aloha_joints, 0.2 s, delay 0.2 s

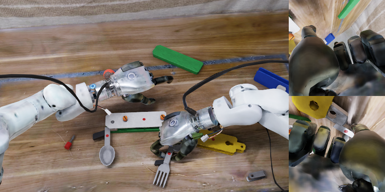R joints -24 -47 -32 -95 -31 50 40, 401 -85 12, -22 12 -97, -51 -86 0, 14, tips -7 -147 241, -7 -169 242, 5 -144 145, 30 -140 147, 46 -147 132. L joints -22 24 114 -49 37 -21 54, 591 -87 92, 32 -56 -77, 38 -67 64, 64, tips -54 129 237, -52 204 234, -22 150 141, 1 149 140, 15 160 128. Camera 29 42 881, 57 -9 -82, -15 -99 0
[-0.382, 0.414, 1.997, -0.851, 0.648, -0.368, 0.942, 0.67, -0.054, 0.129, 0.237, -0.052, 0.204, 0.234, -0.022, 0.150, 0.141, 0.001, 0.149, 0.140, 0.015, 0.160, 0.128, -0.425, -0.825, -0.566, -1.658, -0.539, 0.869, 0.707, 0.15, -0.007, -0.147, 0.241, -0.007, -0.169, 0.242, 0.005, -0.144, 0.145, 0.030, -0.140, 0.147, 0.046, -0.147, 0.132]

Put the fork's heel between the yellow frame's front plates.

[-0.382, 0.414, 1.997, -0.851, 0.648, -0.368, 0.942, 0.68, -0.053, 0.129, 0.237, -0.051, 0.203, 0.234, -0.022, 0.150, 0.141, 0.001, 0.149, 0.140, 0.015, 0.160, 0.128, -0.378, -0.807, -0.582, -1.583, -0.540, 0.911, 0.700, 0.00, -0.007, -0.147, 0.241, -0.007, -0.169, 0.242, 0.005, -0.144, 0.145, 0.030, -0.140, 0.147, 0.046, -0.147, 0.132]
